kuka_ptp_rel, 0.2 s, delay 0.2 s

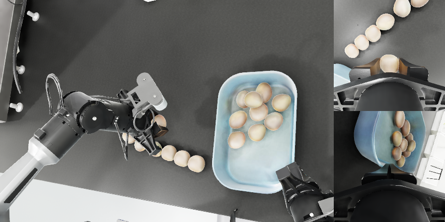R joints 64 79 -10 50 -35 66, 206 -106 70, 71 41 -57, 48 31 82, 0. L joints -22 93 -60 0 58 29, 281 187 92, 9 -5 -99, 77 64 4, 37. Camera 172 -218 693, 19 53 -83, 12 -85 -52

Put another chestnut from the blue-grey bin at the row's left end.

L: PTP_REL {A1 5.10, A2 -1.70, A3 2.50, A4 0.51, A5 -1.34, A6 11.47}
L: GRIP(17.3)
